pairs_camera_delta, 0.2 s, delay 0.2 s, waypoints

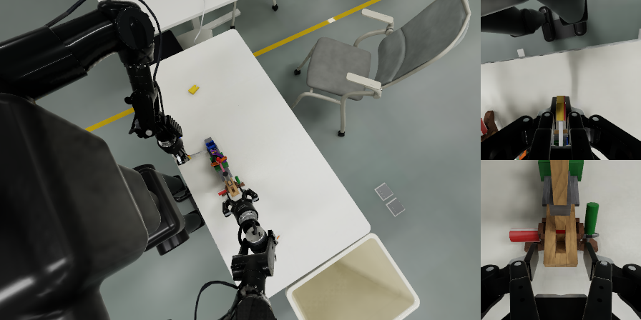R -23 132 771, -30 -38 88, 89 -44 11, 53. L -227 -10 798, 13 39 91, -33 -85 41, 13. Camera 846, 0 -23 -97

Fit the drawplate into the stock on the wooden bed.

R: position x=+0 y=+0 z=+0 rotation rx=+0.5 ry=+0.5 rz=-0.4 grip=+1 | L: position x=+0 y=+1 z=+14 rotation rx=+0.1 ry=-3.0 rz=-4.0 grip=-13
